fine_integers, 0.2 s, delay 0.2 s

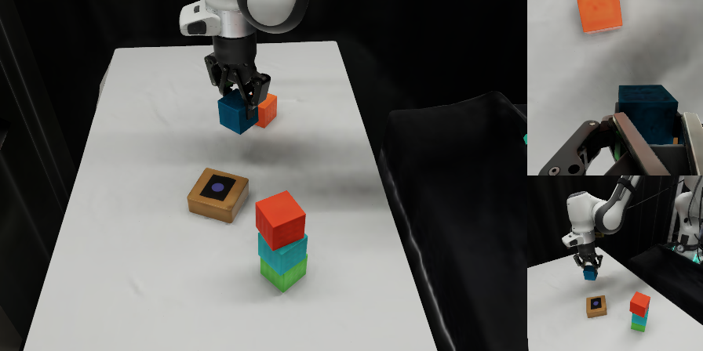R 550 -149 121, -3 1 -100, -73 68 3, 47. Camera 539 644 709, -3 -72 -70, -100 4 0
54983,-14873,12114,12458,-28565,-331,4674

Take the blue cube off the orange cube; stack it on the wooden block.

56673,-9209,13343,12523,-28773,-97,714
